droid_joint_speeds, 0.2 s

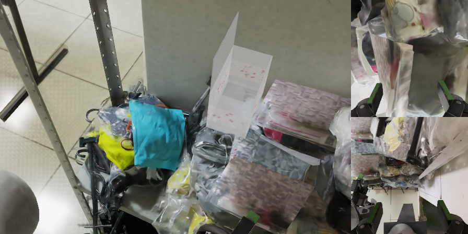R joints -7 -90 -8 -168 -4 107 -7, 243 -333 649, 48 0 -88, 0 -100 0, 90. L joints -111 48 35 -143 116 130 -103, 341 -60 245, 93 -21 -31, -30 8 -95, 90. Camera -47 -52 1099, 56 24 -79, 39 -92 0

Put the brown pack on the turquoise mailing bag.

[0.00, 0.00, 0.00, 0.00, 0.00, 0.00, 0.00, 0.00, 0.01, -0.01, 0.00, 0.01, -0.01, 0.02, 0.04, 0.00]
